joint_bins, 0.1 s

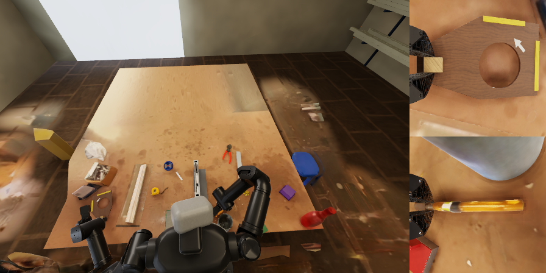R joints 71 -153 -33 -136 -48 62 8, 286 -247 19, 13 -23 -97, 87 50 0, 9. L joints 18 34 48 -105 -11 78 -56, 244 675 54, 42 14 -90, 30 -95 -1, 20. Camera -49 -51 1307, 63 -3 -78, -6 -100 -1

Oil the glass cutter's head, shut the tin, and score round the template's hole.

128 128 128 128 128 128 128 0 126 126 127 131 127 126 131 23
